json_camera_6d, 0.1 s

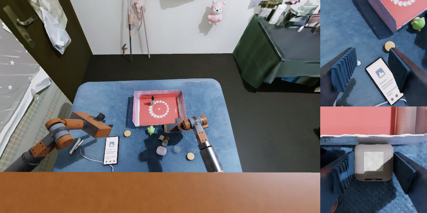R 98 132 915, -4 19 98, 100 -7 5, 47. L -273 91 776, 26 11 96, 86 44 -28, 43. Base. Head 0 57. Camera 857, 1 -54 -84
{"right": {"position": [0.098, 0.132, 0.915], "rotation": [-0.079, -0.978, 0.191, 0.996, -0.070, 0.053], "gripper": 0.047}, "left": {"position": [-0.273, 0.091, 0.776], "rotation": [0.449, -0.893, -0.020, 0.855, 0.436, -0.280], "gripper": 0.043}, "base": [0.000, 0.000, 0.000], "head": [0.000, 0.998]}

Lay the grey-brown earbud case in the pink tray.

{"right": {"position": [0.100, 0.132, 0.909], "rotation": [-0.075, -0.977, 0.199, 0.997, -0.066, 0.050], "gripper": 0.004}, "left": {"position": [-0.273, 0.091, 0.776], "rotation": [0.450, -0.893, -0.021, 0.854, 0.437, -0.280], "gripper": 0.043}, "base": [0.000, 0.000, 0.000], "head": [0.000, 0.997]}
